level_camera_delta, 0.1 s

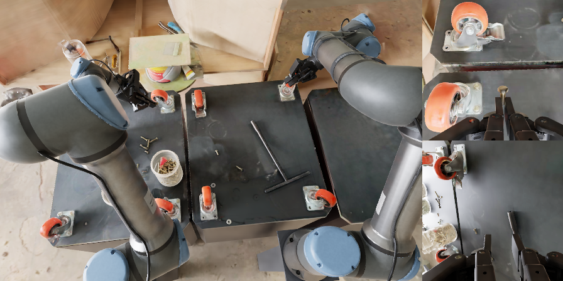R 291 874 667, -68 70 -22, 71 70 6, 24. L -258 942 613, 61 79 5, 8 1 -100, 5. Camera 1074, -2 90 43, 100 2 0

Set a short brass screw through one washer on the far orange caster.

R500500500500500500501 L496499501499498499495
